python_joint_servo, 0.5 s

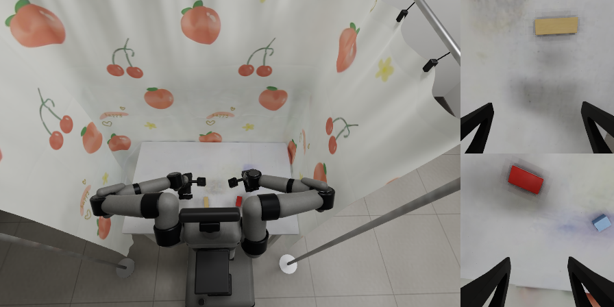R joints -58 70 -85 -139 -17 52 -60, 291 -175 167, 1 -6 -100, 98 19 0, 57. L joints -45 70 -74 -141 2 59 -42, 280 149 139, 1 -11 -99, -100 -7 0, 89. Camera -199 -46 1370, 50 -2 -87, -2 -100 1
right.servo_j([-1.016, 1.228, -1.478, -2.431, -0.297, 0.910, -1.039])
right.gripper.move(0.057)
left.servo_j([-0.782, 1.229, -1.293, -2.466, 0.031, 1.037, -0.730])
left.gripper.move(0.089)

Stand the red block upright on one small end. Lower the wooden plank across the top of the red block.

right.servo_j([-1.126, 1.129, -1.685, -2.380, -0.482, 0.801, -1.051])
right.gripper.move(0.058)
left.servo_j([-0.610, 1.131, -1.322, -2.398, 0.120, 0.954, -0.464])
